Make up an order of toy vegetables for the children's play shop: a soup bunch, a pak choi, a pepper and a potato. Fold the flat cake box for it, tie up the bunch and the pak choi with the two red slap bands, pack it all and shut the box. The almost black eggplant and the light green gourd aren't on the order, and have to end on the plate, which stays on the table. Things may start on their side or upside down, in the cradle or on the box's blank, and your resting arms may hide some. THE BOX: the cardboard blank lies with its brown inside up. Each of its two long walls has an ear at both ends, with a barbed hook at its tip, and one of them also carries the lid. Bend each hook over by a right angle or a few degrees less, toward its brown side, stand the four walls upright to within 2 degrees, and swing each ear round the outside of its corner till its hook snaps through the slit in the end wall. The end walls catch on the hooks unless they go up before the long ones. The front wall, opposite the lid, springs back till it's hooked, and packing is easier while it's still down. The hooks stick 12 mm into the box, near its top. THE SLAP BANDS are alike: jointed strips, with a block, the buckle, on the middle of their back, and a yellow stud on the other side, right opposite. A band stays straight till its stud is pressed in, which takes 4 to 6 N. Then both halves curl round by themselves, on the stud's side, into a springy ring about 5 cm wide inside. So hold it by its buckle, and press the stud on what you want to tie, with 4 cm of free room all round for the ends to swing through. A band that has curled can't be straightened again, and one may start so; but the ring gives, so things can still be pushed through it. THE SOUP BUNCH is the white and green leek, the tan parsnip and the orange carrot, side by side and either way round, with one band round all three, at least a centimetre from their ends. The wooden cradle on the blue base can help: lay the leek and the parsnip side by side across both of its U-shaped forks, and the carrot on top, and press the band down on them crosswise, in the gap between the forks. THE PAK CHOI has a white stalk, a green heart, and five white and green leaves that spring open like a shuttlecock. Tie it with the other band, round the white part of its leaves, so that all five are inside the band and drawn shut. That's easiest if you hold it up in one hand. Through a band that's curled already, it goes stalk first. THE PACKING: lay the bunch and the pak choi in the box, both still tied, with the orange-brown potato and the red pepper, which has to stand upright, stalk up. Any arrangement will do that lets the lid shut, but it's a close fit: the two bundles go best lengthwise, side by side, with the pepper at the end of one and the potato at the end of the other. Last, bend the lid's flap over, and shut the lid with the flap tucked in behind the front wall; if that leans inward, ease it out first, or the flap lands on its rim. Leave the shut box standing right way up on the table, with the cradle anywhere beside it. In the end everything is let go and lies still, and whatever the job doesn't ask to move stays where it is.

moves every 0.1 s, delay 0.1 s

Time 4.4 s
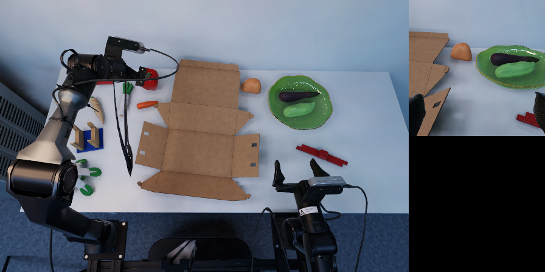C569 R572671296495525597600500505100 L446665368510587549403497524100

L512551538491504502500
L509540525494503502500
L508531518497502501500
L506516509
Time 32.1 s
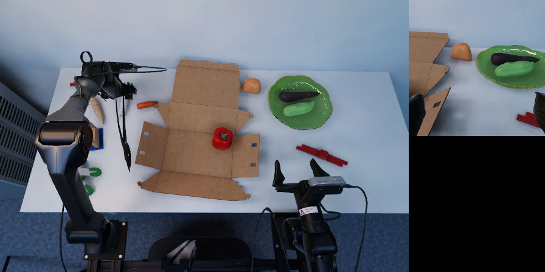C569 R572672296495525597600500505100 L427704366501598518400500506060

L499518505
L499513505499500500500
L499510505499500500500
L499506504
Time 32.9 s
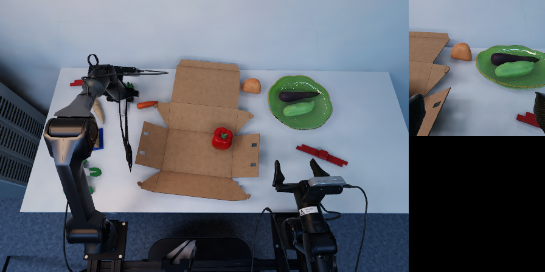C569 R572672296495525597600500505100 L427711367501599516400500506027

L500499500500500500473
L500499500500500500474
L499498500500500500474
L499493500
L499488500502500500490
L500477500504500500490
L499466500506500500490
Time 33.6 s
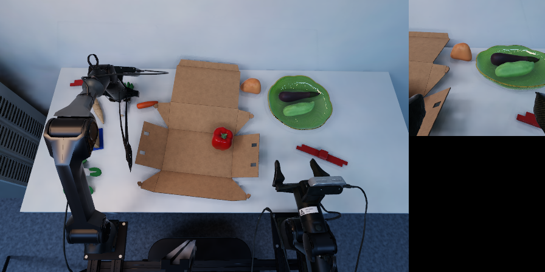C569 R572672296495525597600500505100 L427710367501599516400500506027

L499463501507500500490
L499466500506500500490
L499478499504500500490
L499488498
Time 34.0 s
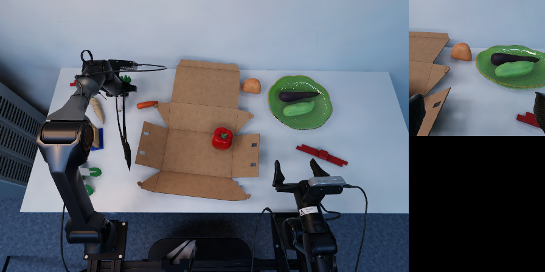C569 R572672296495525597600500505100 L428700369501597523400499506027

L499494497
L499496497
L499495498
L499494499
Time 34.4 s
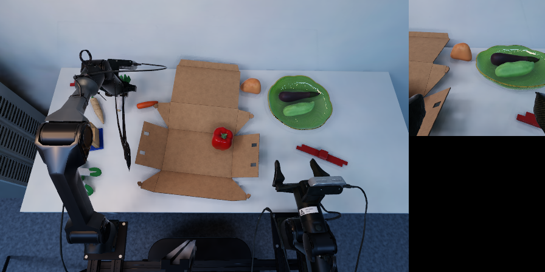C569 R572672296495525597600500505100 L428700368501597523400499506027

L499494500
L499494500
L499494500
L499494500
L499494500
L499495500
L500497499
L500498499
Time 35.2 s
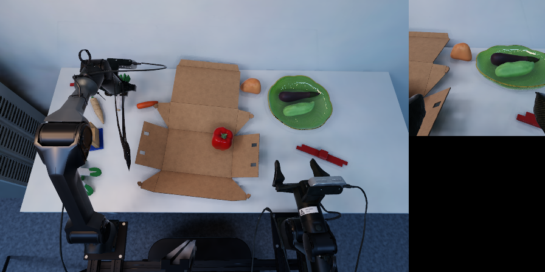C569 R572672296495525597600500505100 L428699368501597524400499506027

hold
hold
hold
hold
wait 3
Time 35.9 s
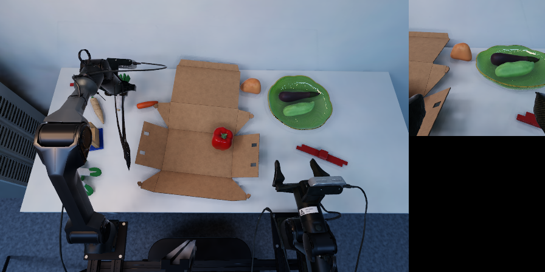C569 R572672296495525597600500505100 L428698368501597524400499506027

hold
L495496495499492498490
L489491490499485497490
L482485482498473495490
L475480476498464494490
L472479472497459494490
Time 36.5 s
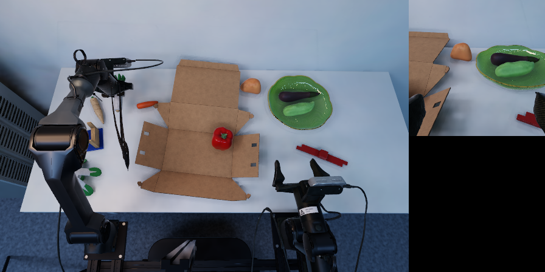C569 R572672296495525597600500505100 L424694364499597523401503484027

L471479470498457494490
L472483469498456495490
L471486468498456496490
L472490467499456496490
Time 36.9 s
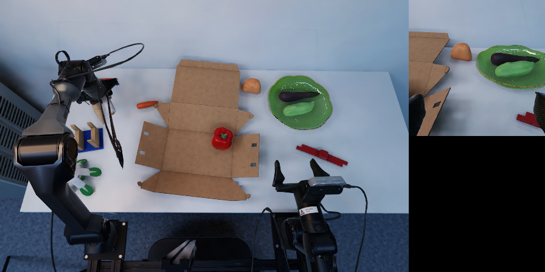C569 R572672296495525597600500505100 L415687355494598520420507440027

L472493467499455497490
L473497466500455497490
L473500466500455497490
L474502464501456498490
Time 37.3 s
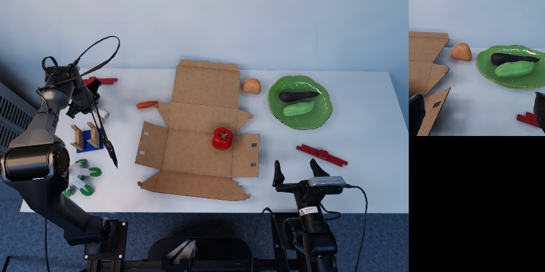C569 R572672296495525597600500505100 L406685344488598516458509410027

L475504464501456498490
L478507466501459499490
L480510469501462500490
L486519479497473500490
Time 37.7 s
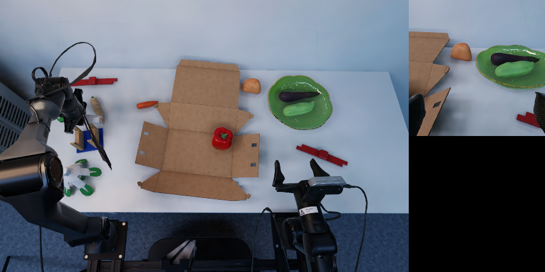C569 R572672296495525597600500505100 L399686333483598509502510400027

L491526488494483500490
L495527495493491499490
L497527497493496499490
L498521498494498499490
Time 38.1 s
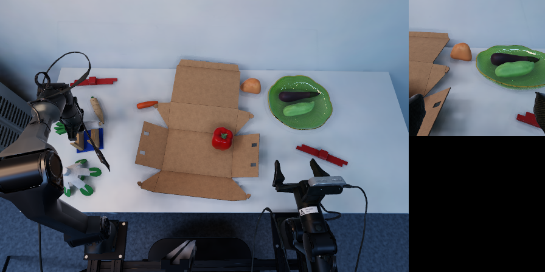C569 R572672296495525597600500505100 L398693330483598501516504401027

L498517499495498499490
L498512500497498500490
L498508501
L498504502499499500524
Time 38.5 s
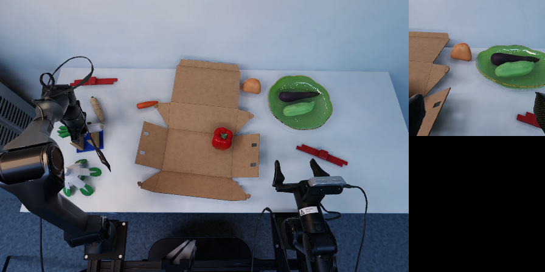C569 R572672296495525597600500505100 L398696329484599498516500401027

L498503502499499500524
L498503502499499500520
L498504501
L499505500
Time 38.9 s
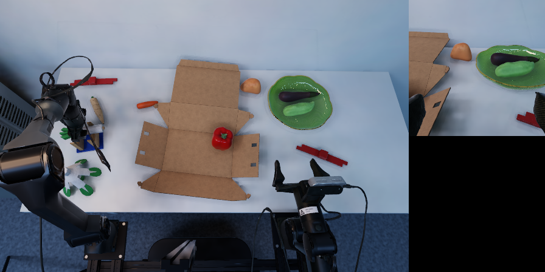C569 R572672296495525597600500505100 L397696330483599498516501401049

L499505500
L499505500
L499505500
L499505500
L499505500
L499504500
L499505500
L499504500
L499503500
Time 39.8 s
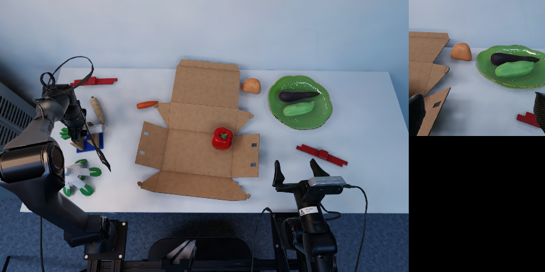C569 R572672296495525597600500505100 L397697330484599498516500401049

L498502500
L498502500
L499502500
L499502500
L499502501
L499502501
L499502501
L499502501
L499502501
L499502500
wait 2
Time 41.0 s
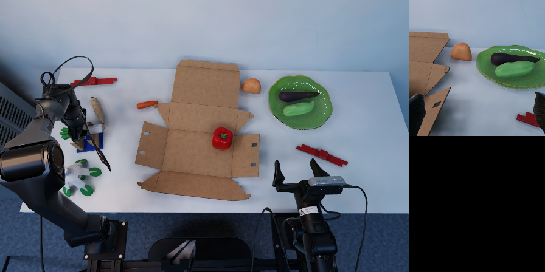C569 R572672296495525597600500505100 L397697330484599497517500401049

L501489500501500501500
L502477500502500501500
L504464503503505501500
L506455506504509501500
L507468517501522499500
L508484526497533497500
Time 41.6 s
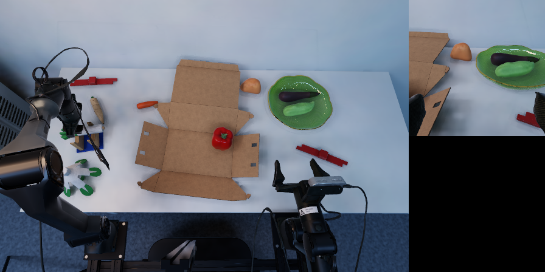C569 R572672296495525597600500505100 L397686333482598503510505401049

L509498532495541496500
L510506533494544496500
L510509533495545496506
L510509533496546496506
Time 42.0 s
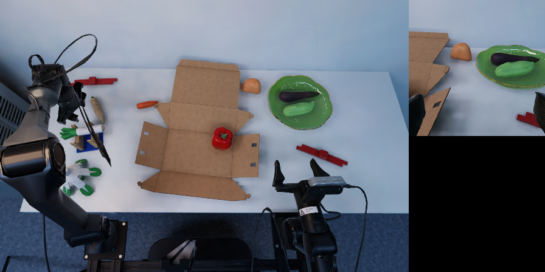C569 R572672296495525597600500505100 L398686344487599505465500406051

L510509533497546496505
L510510532498545496500
L509512528499541497500
L509514525499538498500
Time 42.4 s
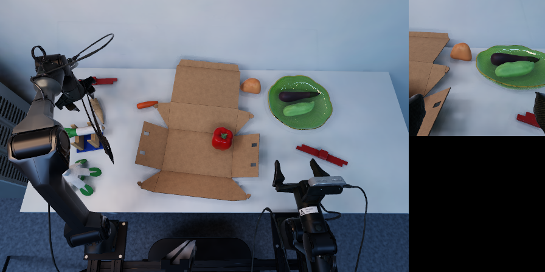C569 R572672296495525597600500505100 L400690355494599508425500434056

L507518516500526498500
L506522509500515498500
L505516504500507498500
L504509502501503499500
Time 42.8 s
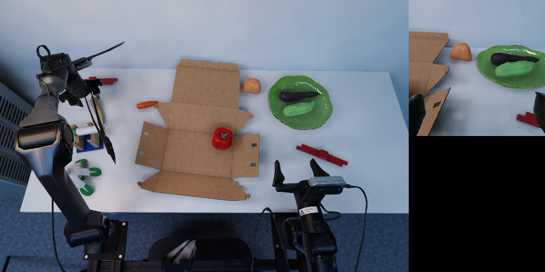C569 R572672296495525597600500505100 L401696358496600508412501452056

L504503500
L504501500
L504500500
L504500500
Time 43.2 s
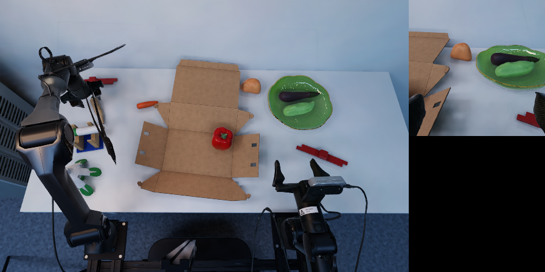C569 R572672296495525597600500505100 L401697358497600508412501453056

L504499500
L504499500
L503499500
L504499500
L504499500
L504499500
L504499500
L504499500
L503499500
L502498501
L501497501
L501497501
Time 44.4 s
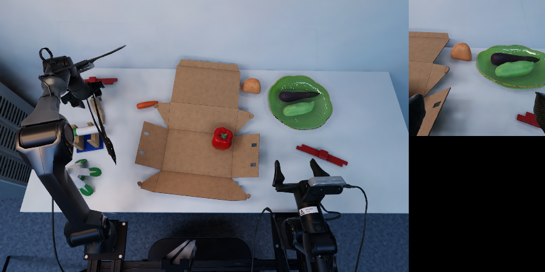C569 R572672296495525597600500505100 L401698358497600508412501453056

L500497501
L501497501
L501497501
L501497501
L500497501
L500497501
L500498501
L500507501498500499500
L500517501497500499500
L501525501495500499500
L501530500494500498500
L500527501495500499500
L500522501496500499500
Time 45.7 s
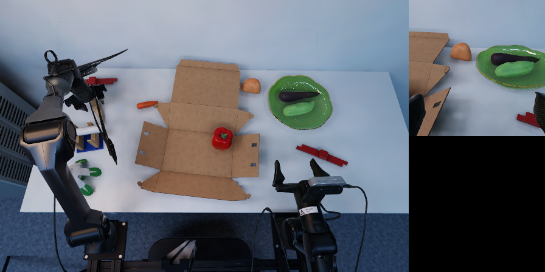C569 R572672296495525597600500505100 L401706358499600502412500453056

L500517502497500499500
L499514502
L500509502
L500505502
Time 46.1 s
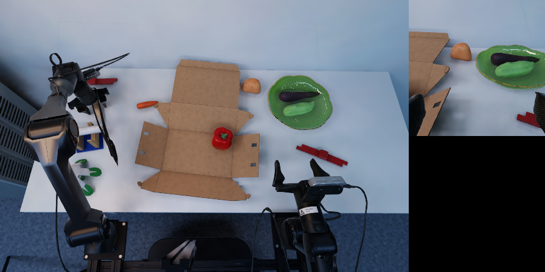C569 R572672296495525597600500505100 L401710358500600499412499453056

L500503502499500500460
L500502502499500500460
L500502501499500500460
L500502500499500500475
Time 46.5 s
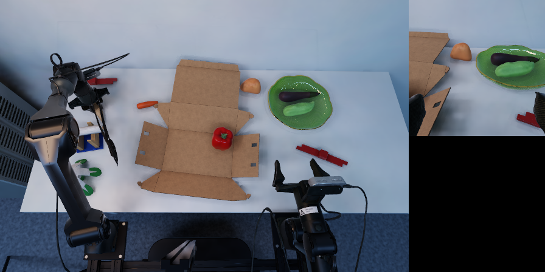C569 R572672296495525597600500505100 L401710358500600500412500453025

L500502500500500500475
L500502500499500500475
L500497499500500500490
L500491499501500500490
L500480499503500501490
L500470499505500501490
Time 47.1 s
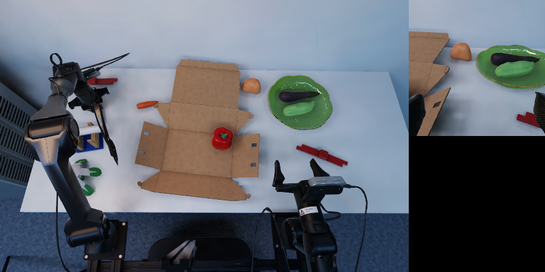C569 R572672296495525597600500505100 L401709358499600501412500453025

L500467499506500501490
L500470499505500501490
L501482499503500501490
L501492499
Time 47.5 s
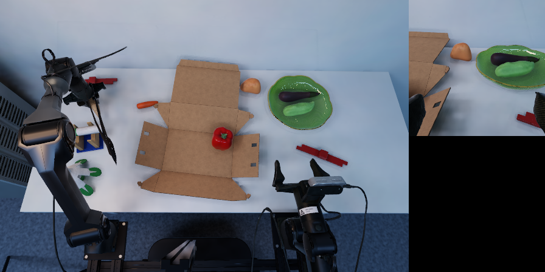C569 R572672296495525597600500505100 L401699359498600508412502453025

L501498498
L500499498
L500499498
L500499498
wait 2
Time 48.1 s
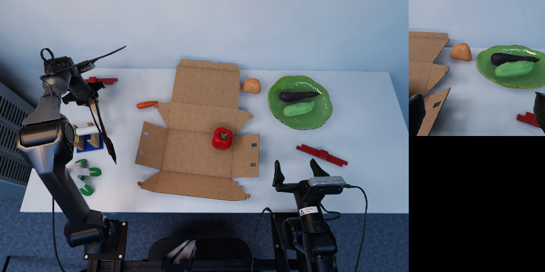C569 R572672296495525597600500505100 L401699358498600507412502453025

hold
hold
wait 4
L500488500502500500490
L500476500505500501490
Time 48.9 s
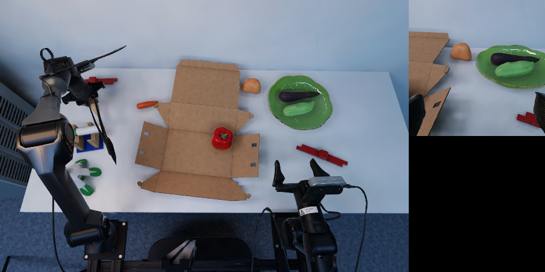C569 R572672296495525597600500505100 L402698358498600508412502453025

L499461495507510503490
L498453489507520506490
L496459481504532508490
L494468477501538509490
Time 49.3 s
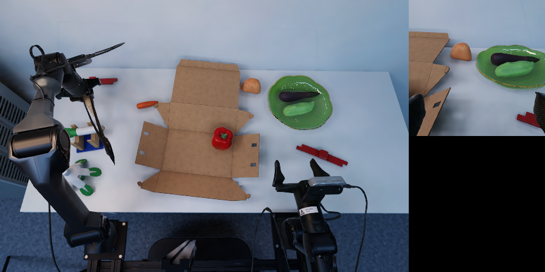C569 R572672296495525597600500505100 L402684356496599516405501469025

L493478474498541509490
L494484473496543510490
L495486473496543510490
L496488474496543510490
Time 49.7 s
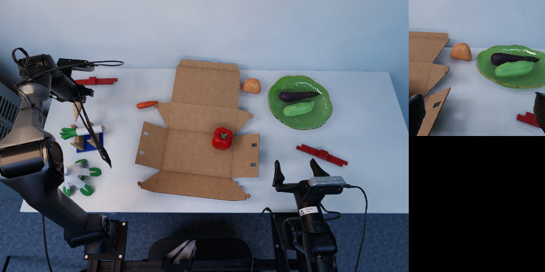C569 R572672296495525597600500505100 L400677347494598517402491516025

L496490473496543509490
L497493473496544509490
L497498472495544509490
L498502472495544508490
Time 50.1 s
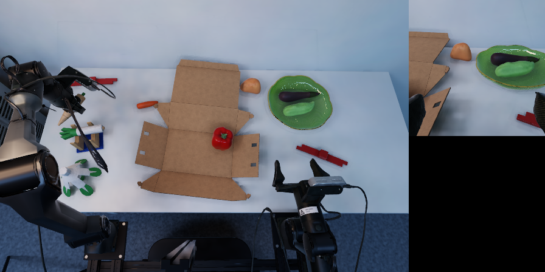C569 R572672296495525597600500505100 L399674337493598516422485561025

L499510472495543508490
L500517472495543507490
L501524475496541505490
L501528476495539504490
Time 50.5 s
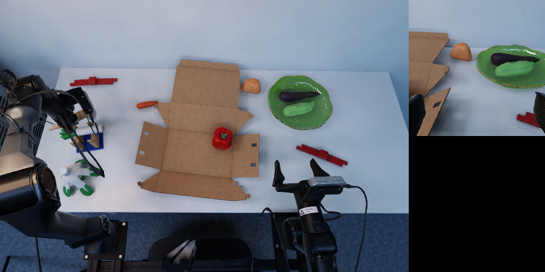C569 R572672296495525597600500505100 L399678327493599512460486591025

L501532484494527501490
L501534492492517498490
L501530499493507497490
L501527501493503497490
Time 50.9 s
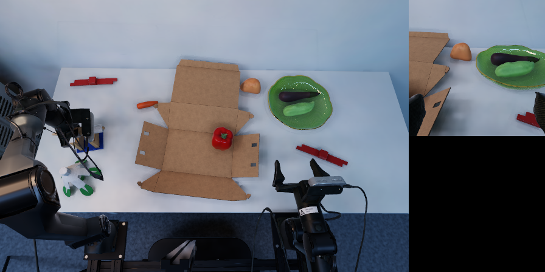C569 R572672296495525597600500505100 L399687322496600506485493599026

L500522501495501497490
L500519501496500497490
L500513502497500498490
L500508502
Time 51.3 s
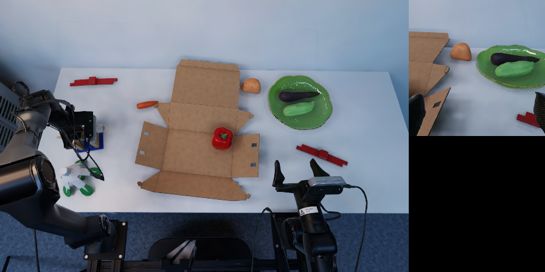C569 R572672296495525597600500505100 L399692322498600501485498599026

L500505503500499499514
L500503503500499499512
L500503503500499499510
L500504503
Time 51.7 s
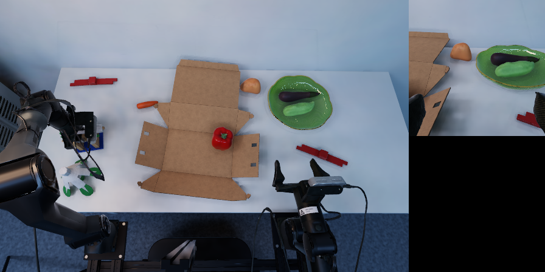C569 R572672296495525597600500505100 L399693322498600501485499599036

L500504503
L500503503
L500503503
L500503503
L500503503
L500503503
L500503502
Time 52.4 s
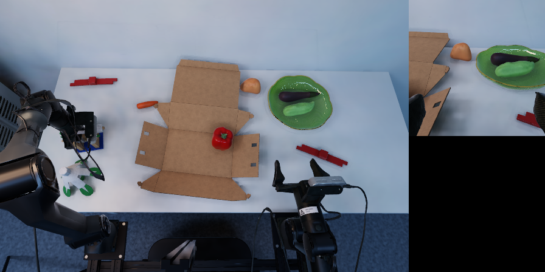C569 R572672296495525597600500505100 L399693322498600501485499599036

L500502502
L499501501
L499501501
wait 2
L500490501501500501500
L500478501503500501500
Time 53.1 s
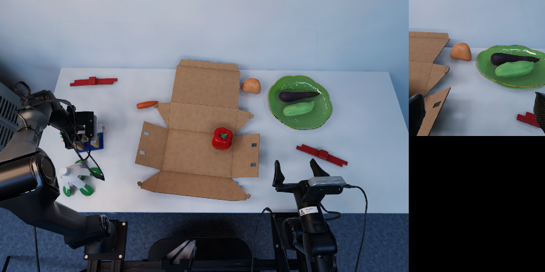C569 R572672296495525597600500505100 L399693322499600501485499599036

L504468507504500501500
L508460512505499501500
L521473529505497499506
L534487543505496497506
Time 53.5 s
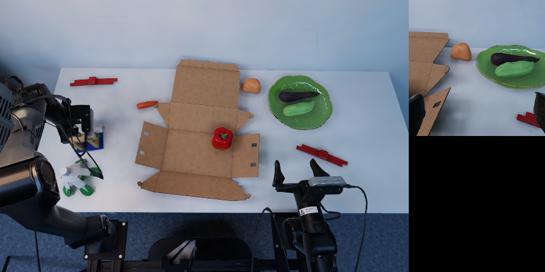C569 R572672296495525597600500505100 L400683327497600507484493598038

L548501552504495495507
L555509553502494493500
L560511550501494493506
L563512547501494493505
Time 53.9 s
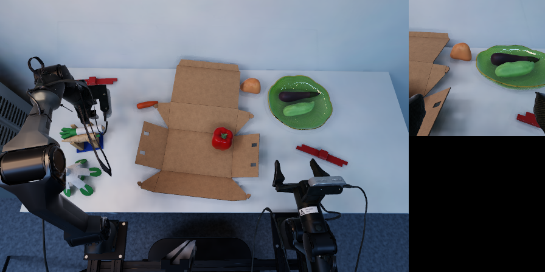C569 R572672296495525597600500505100 L416685346502599512478489597046

L566513541501494492506
L569514536501494492500
L563516528500495493505
L556517522500496494500
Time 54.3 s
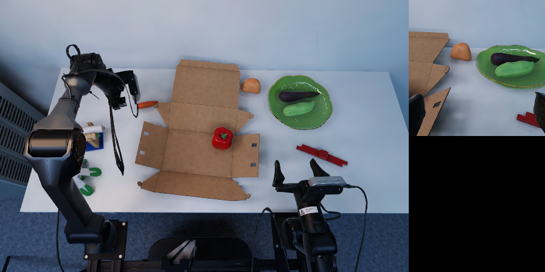C569 R572672296495525597600500505100 L437690359509599513472490596053

L537519513500497496500
L521521507
L510513504
L505507502
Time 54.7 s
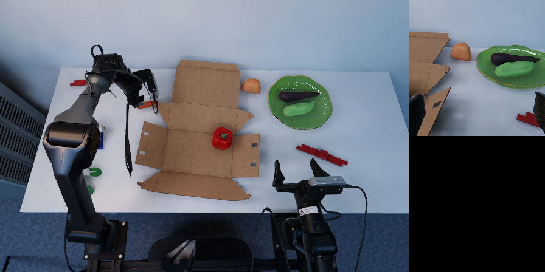C569 R572672296495525597600500505100 L445696362512598513470491595054

L504503499
L504502498
L504502498
L504501498
L504501498
L504502498
L504502498
L504501498
L504501498
L504501498
L504502498
L504502498
L503501498
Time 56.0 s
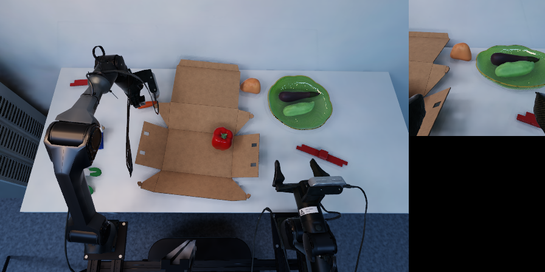C569 R572672296495525597600500505100 L445697363512598513470491595054

L503501498
L503501498
L503501498
L502501498
L502501498
L502501499
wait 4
L502509500498500500500
L503518500496501500500
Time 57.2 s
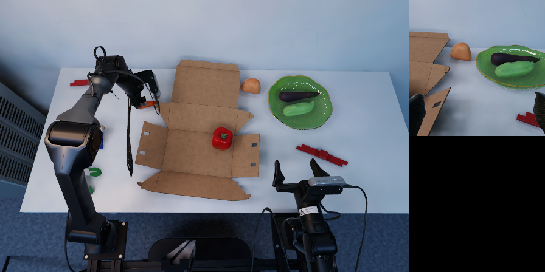C569 R572672296495525597600500505100 L446698362512598513469491595054

L504525501495501501500
L504526502495501501500
L503521503497501501500
L502516503498501500500
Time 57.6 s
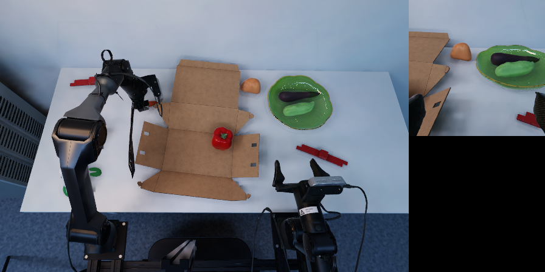C569 R572672296495525597600500505100 L447707362511599506470498595054

L501512503498501500500
L501509504
L501504504
L501500503
